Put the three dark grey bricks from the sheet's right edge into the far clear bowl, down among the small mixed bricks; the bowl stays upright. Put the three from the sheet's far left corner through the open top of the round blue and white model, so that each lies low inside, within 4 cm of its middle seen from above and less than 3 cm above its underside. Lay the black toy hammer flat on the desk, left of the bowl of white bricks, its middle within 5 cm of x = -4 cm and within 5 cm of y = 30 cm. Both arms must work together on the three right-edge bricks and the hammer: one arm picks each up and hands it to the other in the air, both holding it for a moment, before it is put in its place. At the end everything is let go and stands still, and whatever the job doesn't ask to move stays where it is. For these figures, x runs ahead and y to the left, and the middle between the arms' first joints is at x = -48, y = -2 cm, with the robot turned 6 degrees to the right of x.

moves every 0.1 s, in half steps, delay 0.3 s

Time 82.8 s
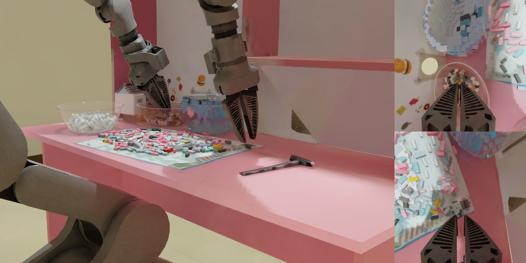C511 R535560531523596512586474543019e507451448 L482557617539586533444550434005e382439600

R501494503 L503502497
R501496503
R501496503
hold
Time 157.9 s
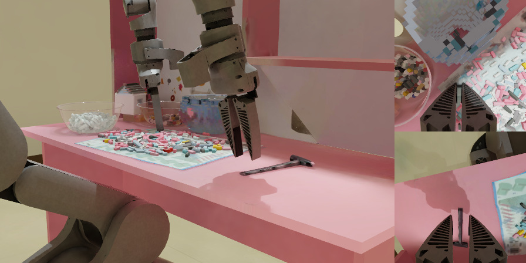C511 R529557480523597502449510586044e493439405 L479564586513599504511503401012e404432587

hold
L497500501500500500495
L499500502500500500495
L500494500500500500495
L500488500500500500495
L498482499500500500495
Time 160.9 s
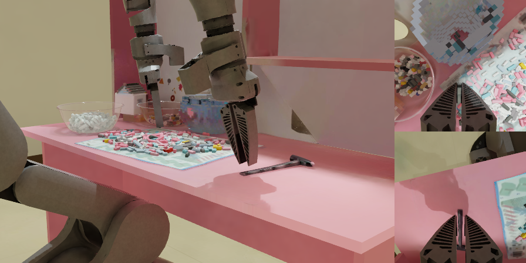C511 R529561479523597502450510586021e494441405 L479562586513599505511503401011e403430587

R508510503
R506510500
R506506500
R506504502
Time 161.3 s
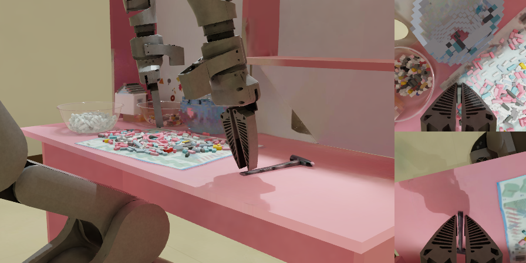C511 R529563479522597502449510586021e494441406 L479562586513599505511503401011e403430587

R506504502
R506504502
R506502502
R500500500
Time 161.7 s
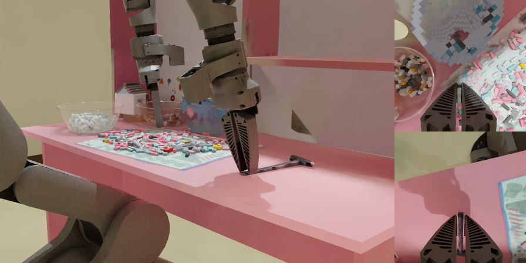C511 R529564479522597502449510586021e495441406 L479562586513599505511503401011e403430587

R500500500
hold
hold
hold
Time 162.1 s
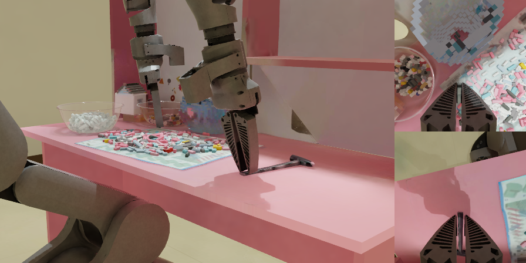C511 R529564479523597502449510586021e494441406 L479562586513599505511503401011e403430587

hold
hold
hold
hold
R502500501503500503500
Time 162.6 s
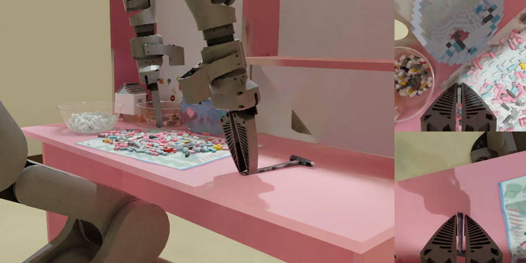C511 R529565479523597502449510586021e494441406 L479562586513599505511503401011e403430587

R504500501509500505500
R504500499511500506500
R502500501512500508500
R501500503507500504500
R502500501
R499502502
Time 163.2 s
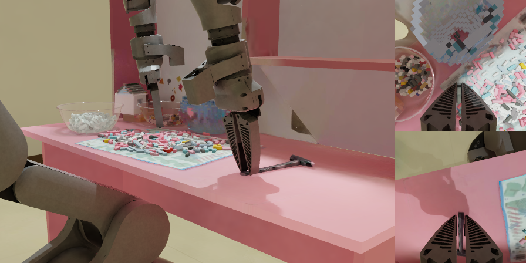C511 R530565479520598507449504586021e492443403 L479562586513599505511503401011e403430587

R500504500
R500506500
R500506500
R500506500
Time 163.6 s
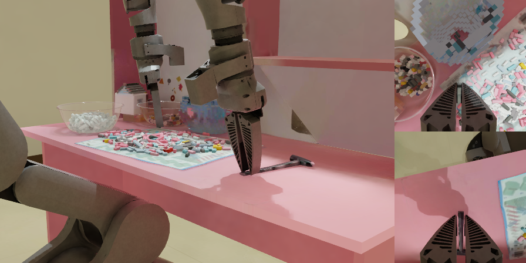C511 R530565479519598509449502586021e491444402 L479562586513599505511503401011e403430587

R500500500
hold
R500498500
R500496500
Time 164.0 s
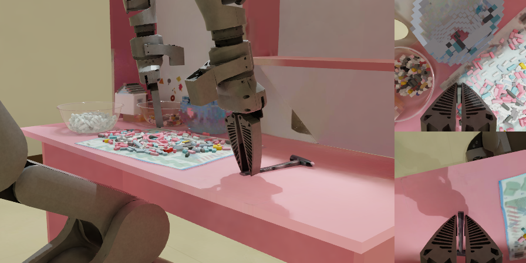C511 R530565479519598509449502586021e491444402 L479562586513599505511503401011e403430587

hold
hold
hold
hold
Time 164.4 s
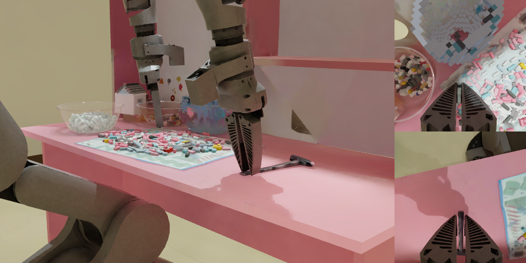C511 R530565479519598509449502586021e491444402 L479562586513599505511503401011e403430587

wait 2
R497500501500500500494 L500490500
R497502501502500501494 L500480500
R497502503502500501490 L502460501499498497500
R499502502500500500495 L502446501499494497500
R502500501500498500495 L505434504499482491500
L509426503498472487500
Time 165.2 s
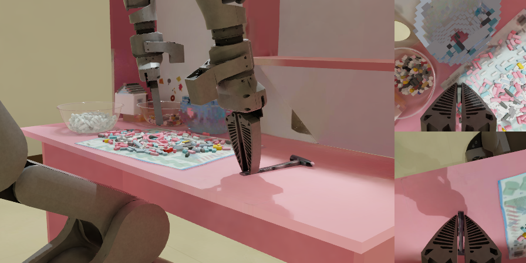C511 R530565479519598509449502586014e491444402 L479559586513599504511503401011e402428587

L510450508498478489500
L512450508498478489500
L511438504496470486500
L511452506499478489500
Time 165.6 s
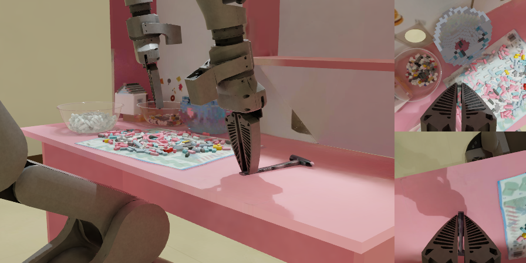C511 R530565479518598509449501586013e491444402 L479547585517598504523500403011e396422590

R500500500500500500488 L534468512501482492500
L557472511499482491500
L547480510498486493500
R500496500 L547490510499490496500e534486474
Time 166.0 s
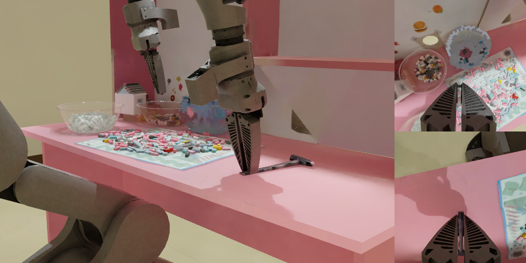C511 R530565480518598510449501586013e491444402 L481538586523597506538497408011e390418593

R500490500 L563494513499490496500e550490464
R500488500 L569486513500492494500
R499486502 L568496511499492496500
R496486501 L570508505499492497500
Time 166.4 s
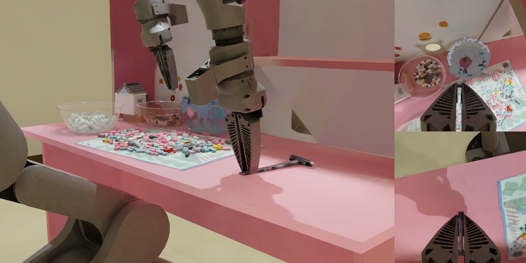C511 R530564479518598509448501586013e490444402 L490535588526596507546494412011e395417589

R496490501 L555512500499494497500
R494494500 L540536495
R494498500 L535558497
R494500500 L527558496
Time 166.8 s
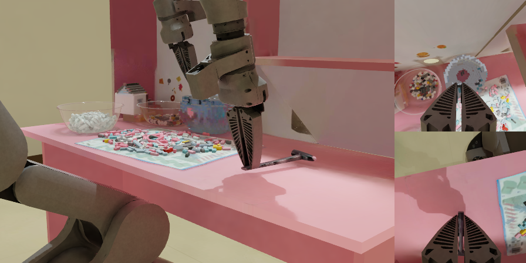C511 R531562479519598510448502586013e490445401 L504533591529595509552492415011e405419583

R496500501 L520564496
R496500501 L519574500
L515572501
L513568498e530558468
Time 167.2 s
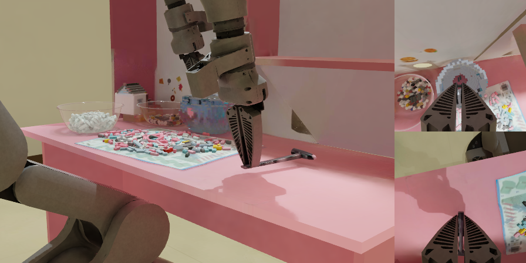C511 R530561479519598510448502586013e490445401 L511541592530595509552491415011e412425577

L515570499e535562455
L504562493
L503542491
L501522496499500502514
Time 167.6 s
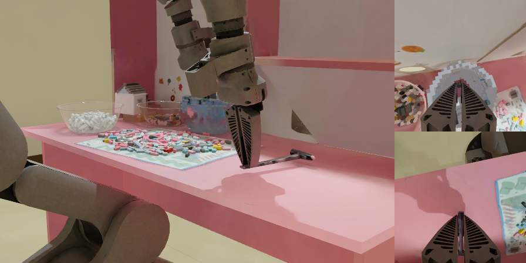C511 R530562479518598510449501586013e490445401 L516552593530595509552492415011e419434571

L498512495499500502512
L497508497500500500508e496500507
L496506499e494498511
L500500506
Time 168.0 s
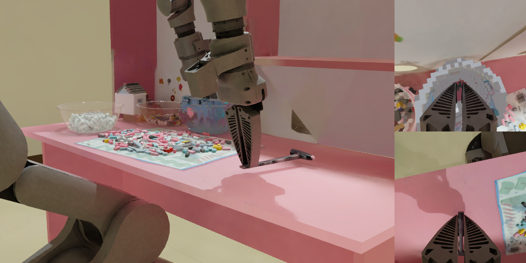C511 R530561479518598510449501586013e490445401 L517558593529595508552491415017e423441564

L504496506
L498484499
L491472495
L484446499
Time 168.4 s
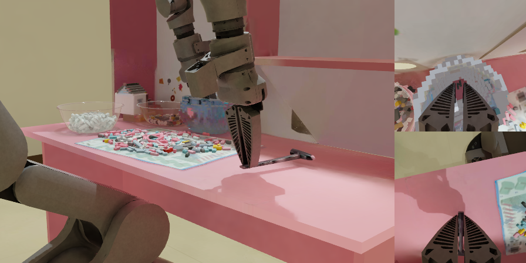C511 R530561479518598510449501586013e490445401 L516559592529595508552491415021e422440566

L477432500e450460565
L478436503e456468555
L470454507
L471460498
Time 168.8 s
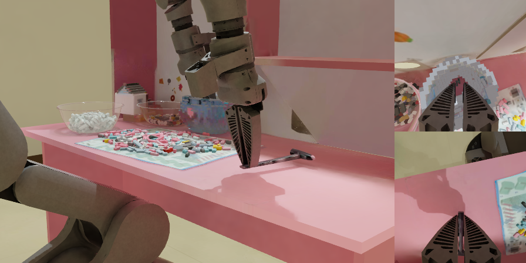C511 R530561479518598510449501586013e490445401 L515552590530595508552491415021e418434572

L477460499
L479470499
L484476499
L486486497
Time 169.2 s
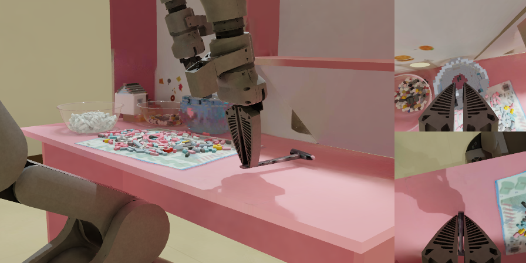C511 R530561479518598510449501586013e490445401 L511542591530595508552491415021e411429580

L489490496
L487492495e496480499
L487492495e497478497
L490488499
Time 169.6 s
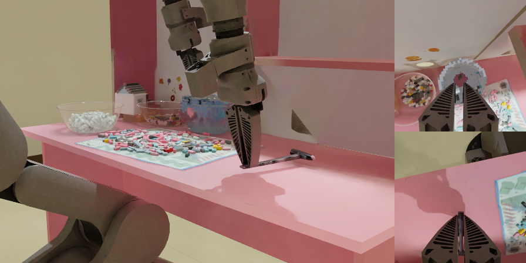C511 R530561479518598510449501586013e490445401 L509537591530595509552492415021e408425582

L489492496
L486496497
L484498497
L486500497
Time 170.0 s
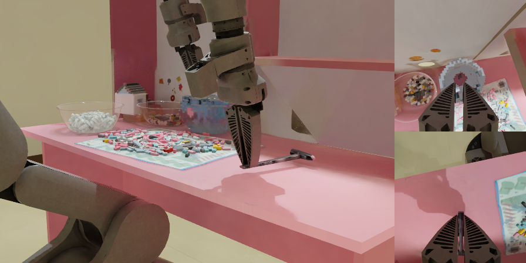C511 R530561479518598510449501586013e490445401 L508534591530595509552491415021e407422582

L490504499
L490506499
L491506497
L491508497
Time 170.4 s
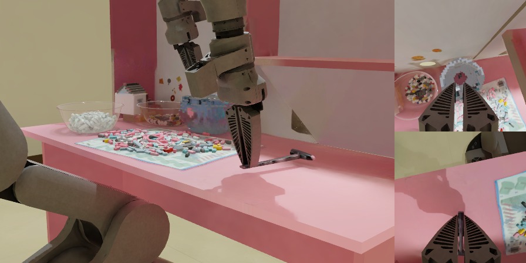C511 R530561479518598510449501586013e490445401 L507533591530595509552491415021e406421583

L491508497
L494504498
L496502499
hold
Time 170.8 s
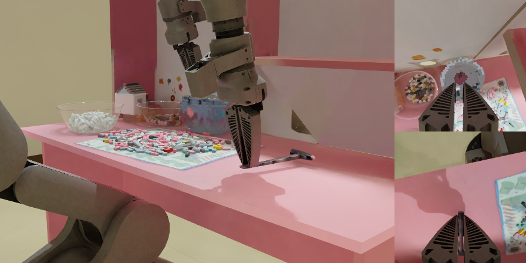C511 R530561479518598510449501586012e490445401 L506533591530595508552491415021e406421583

hold
hold
hold
R501496504500496500490 L495500496501510503513
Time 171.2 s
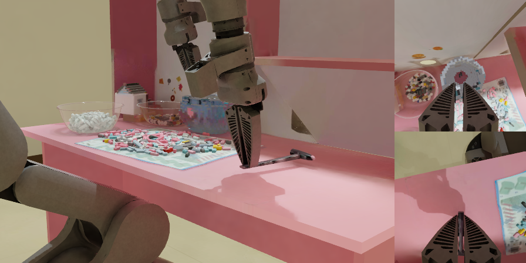C511 R530561479518598510449501586012e490445401 L506534590529595508552491415021e405421583

R501492509500492500490 L487498494503520503513
R506480519500484500490 L480498491503532503508
R514468528501476498490 L477498488503538503500
R513464536499472497490 L472496488503540503500
R505464540499470497490 L473494486503542503500
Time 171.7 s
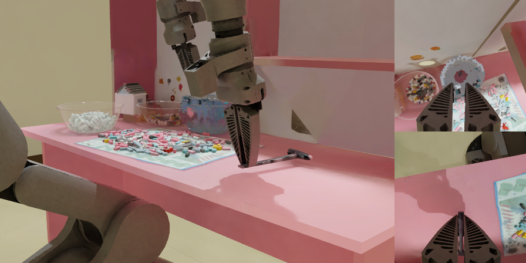C511 R529561481517598510446501584012e491443402 L505534590529595507544493411033e405420583

R491472545499470497490 L471496486503542503500
R477478549498470499490 L472496484502540505500
R469482555498470499490 L472496484502540505500
R467482554498468499490 L474496485503540503500
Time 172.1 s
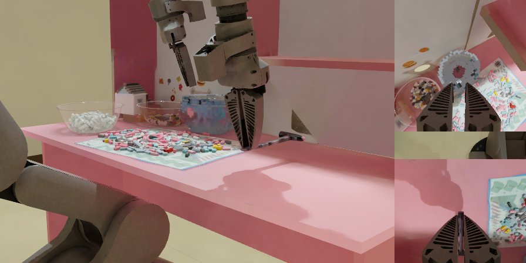C511 R530554488516598514431501573012e495437407 L500533588529596501517496402034e403418584

R464484555498468499490 L474494485503540503500
R464484555498470499490 L473494486503540503500
R460486554498470499490 L472494488503540503500e492470491
R459486551497470501490 L477494488503540503500e495468490
